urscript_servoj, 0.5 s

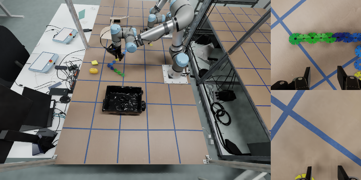R joints 114 -88 140 -144 -90 -12, 272 -104 32, 0 0 -100, 60 -80 0, 43. L joints -82 -106 -98 -64 92 -45, 596 333 175, 0 0 -100, 82 -57 0, 44. Camera 460 1130 1018, -3 -48 -88, -100 -1 5
servoj([1.9908, -1.5287, 2.4495, -2.5078, -1.5762, -0.2162]) # right
rq_move(131) # right
servoj([-1.4282, -1.8473, -1.7061, -1.1131, 1.6049, -0.7882]) # left
rq_move(126) # left

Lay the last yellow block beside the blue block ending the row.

servoj([2.0746, -1.5667, 2.5290, -2.5492, -1.5774, -0.0110]) # right
rq_move(132) # right
rq_move(127) # left
